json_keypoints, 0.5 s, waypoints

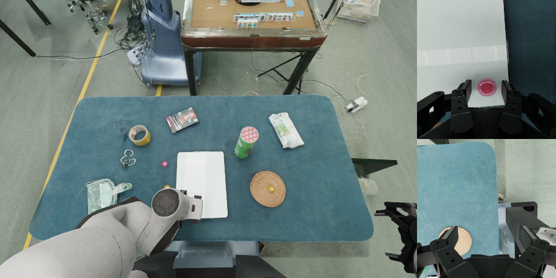R 245 -472 316, 0 -1 -100, -100 1 0, 85. L 295 94 31, 0 0 -100, -100 7 0, 44. Camera 255 -27 860, 40 4 -91, 4 -100 -2
{"right": {"points": [244.9, -470.9, 435.9, 297.5, -472.2, 316.0, 192.5, -470.8, 315.9]}, "left": {"points": [294.9, 94.0, 151.4, 263.2, 96.3, 31.4, 327.1, 92.1, 31.5]}}

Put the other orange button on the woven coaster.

{"right": {"points": [245.1, -470.9, 435.9, 297.5, -472.2, 316.0, 192.6, -470.8, 315.9]}, "left": {"points": [304.9, 102.7, 188.2, 273.0, 105.0, 68.2, 336.8, 100.7, 68.2]}}
